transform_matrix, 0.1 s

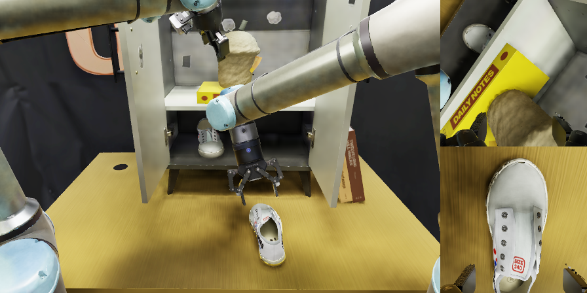R 375 -63 108, -35 -25 -90, 12 -97 22, 88. L 534 66 498, 71 -7 -70, 61 56 56, 70. Camera -361 7 591, 92 5 -40, 4 -100 -2
right matrix: 0.931 0.120 -0.345 0.375 0.032 -0.968 -0.250 -0.063 -0.364 0.222 -0.905 0.108; gripper: 0.088
left matrix: -0.359 0.607 0.709 0.534 0.823 0.565 -0.067 0.066 -0.441 0.559 -0.702 0.498; gripper: 0.070

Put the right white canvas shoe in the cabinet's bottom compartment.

right matrix: 0.931 0.123 -0.344 0.374 0.034 -0.967 -0.253 -0.066 -0.364 0.223 -0.904 0.089
left matrix: -0.360 0.607 0.709 0.534 0.822 0.565 -0.066 0.066 -0.441 0.559 -0.702 0.498
